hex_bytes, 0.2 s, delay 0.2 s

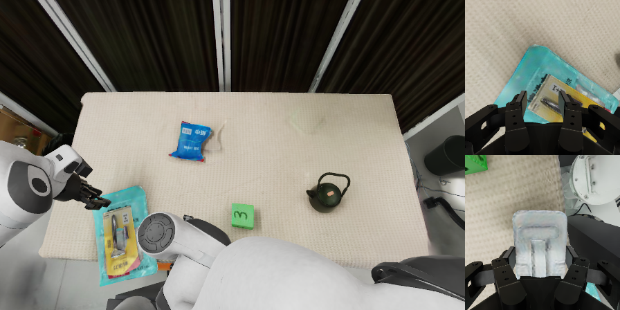R -136 807 45, 0 100 0, -20 0 -98, 62. L -383 747 167, 27 96 -3, 74 -22 -64, 42. Camera 873, -1 93 37, 100 1 0

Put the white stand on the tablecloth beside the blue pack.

7EE7E57BC800800800BE7800800800800800800827
